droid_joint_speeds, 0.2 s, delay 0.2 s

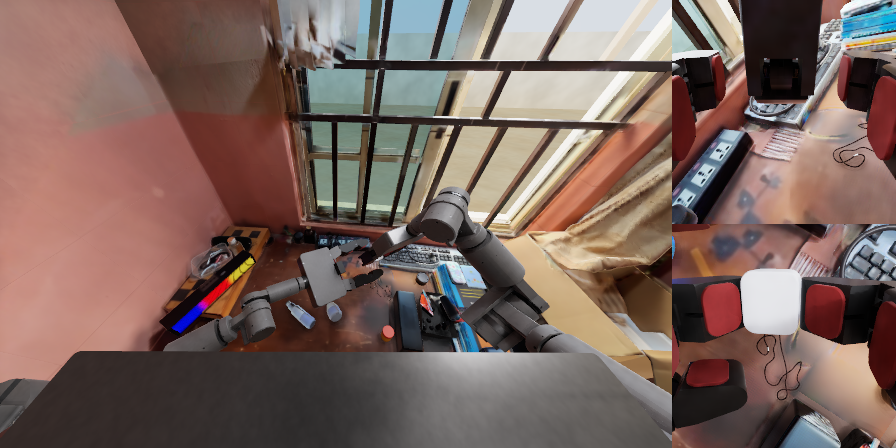R joints 149 -94 44 85 32 -105 -150, 630 -173 147, 37 17 -91, 42 -91 0, 7. L joints -93 -88 149 -93 0 18 21, 599 -138 175, 51 -83 -25, -82 -37 -45, 106. Torso joints 582. Base. Head 0 43. Camera 134 -1 795, 73 0 -68, 0 -100 0

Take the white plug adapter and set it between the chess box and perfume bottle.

[0.00, 0.00, 0.00, 0.00, 0.00, 0.00, 0.00, 1.00, -0.05, -0.10, 0.00, 0.14, 0.00, -0.04, 0.01, 0.00, 0.000, 0.000, 0.000, 0.00, 0.00, 0.00]
